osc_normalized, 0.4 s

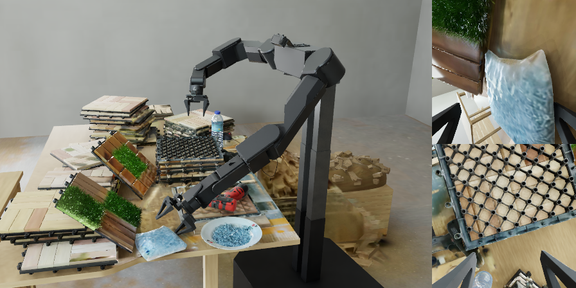R 342 -378 249, 19 37 -91, 88 -47 0, 72. L 665 291 51, 81 4 -58, -58 -4 -81, 100. Camera 984 1687 878, -32 -88 -34, -94 34 0

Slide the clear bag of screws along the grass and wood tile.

[0.000, 0.000, 0.000, 0.000, 0.000, 0.000, -0.45, 0.003, 0.005, 0.005, 0.010, -0.060, -0.003, -1.00]
